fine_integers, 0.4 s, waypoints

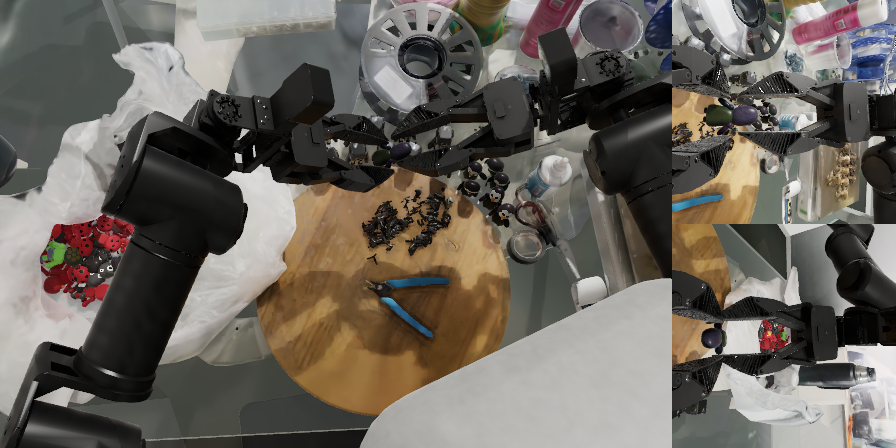R 449 -59 178, -2 95 -30, 100 0 -7, 35. L 446 -35 166, 0 -82 -57, -100 0 0, 38. Camera 153 77 884, 28 -5 -96, -16 -99 0
44920,-5866,17824,-14492,-13858,-9903,3504,44610,-3512,16603,16430,-16416,8557,3787

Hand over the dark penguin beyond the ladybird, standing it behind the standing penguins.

44888,-5653,17750,-14489,-13849,-9895,3020,44586,-3486,16601,16451,-16418,8552,0
